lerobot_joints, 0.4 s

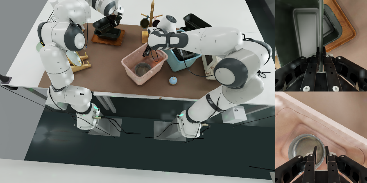R joints 37 -5 1 -132 25 142 -55, 413 -17 163, 3 40 -92, 98 -21 -6, 21. L joints -9 20 -13 -93 23 121 17, 692 284 182, 22 21 -95, -67 -68 -31, 8. Camera -272 -10 951, 41 3 -91, 8 -100 1
{"right_j1.pos": 37.4, "right_j2.pos": -4.7, "right_j3.pos": 0.6, "right_j4.pos": -131.6, "right_j5.pos": 24.7, "right_j6.pos": 141.9, "right_j7.pos": -54.6, "right_grip.pos": 24, "left_j1.pos": -8.6, "left_j2.pos": 19.6, "left_j3.pos": -13.2, "left_j4.pos": -93.0, "left_j5.pos": 23.2, "left_j6.pos": 120.7, "left_j7.pos": 17.3, "left_grip.pos": 9}

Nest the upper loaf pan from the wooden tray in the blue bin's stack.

{"right_j1.pos": 34.5, "right_j2.pos": -8.6, "right_j3.pos": -0.8, "right_j4.pos": -126.2, "right_j5.pos": 18.4, "right_j6.pos": 132.0, "right_j7.pos": -49.6, "right_grip.pos": 25, "left_j1.pos": -8.8, "left_j2.pos": 7.7, "left_j3.pos": -17.0, "left_j4.pos": -103.4, "left_j5.pos": 19.2, "left_j6.pos": 121.2, "left_j7.pos": 26.7, "left_grip.pos": 0}
